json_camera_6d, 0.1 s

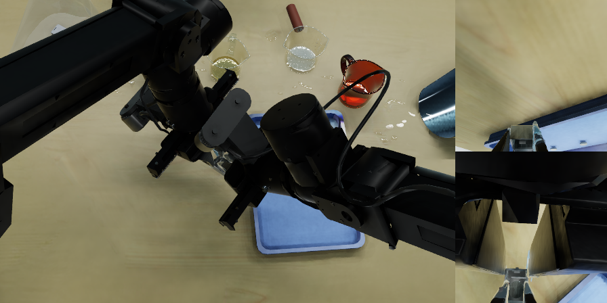R 1 15 703, -59 -8 80, 57 -75 35, 10. L -18 8 718, 29 59 75, 57 -73 36, 17. Camera 711, 4 -40 -92
{"right": {"position": [0.001, 0.015, 0.703], "rotation": [-0.576, -0.659, -0.484, 0.566, -0.748, 0.345], "gripper": 0.010}, "left": {"position": [-0.018, 0.008, 0.718], "rotation": [-0.766, -0.328, 0.554, 0.575, -0.735, 0.360], "gripper": 0.017}}

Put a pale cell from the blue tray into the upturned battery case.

{"right": {"position": [0.002, 0.016, 0.704], "rotation": [-0.576, -0.659, -0.484, 0.566, -0.748, 0.345], "gripper": 0.025}, "left": {"position": [-0.018, 0.008, 0.718], "rotation": [-0.765, -0.328, 0.554, 0.575, -0.735, 0.359], "gripper": 0.003}}
